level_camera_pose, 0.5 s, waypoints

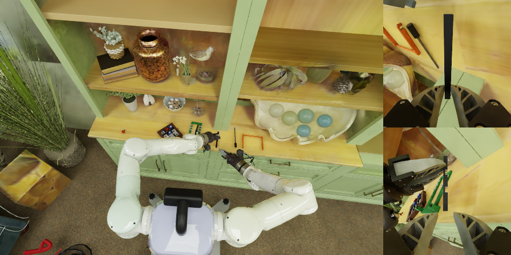R 199 1164 574, -59 26 76, 62 75 23, 20. L 175 1140 670, 64 57 52, -77 53 36, 7. Camera 1222, 1 84 54, 100 -1 0
R550791394441526576562575523020 L544785418564557552423553536007

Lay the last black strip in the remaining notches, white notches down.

R551790391441526576562575523020 L501785426546584529424520563000
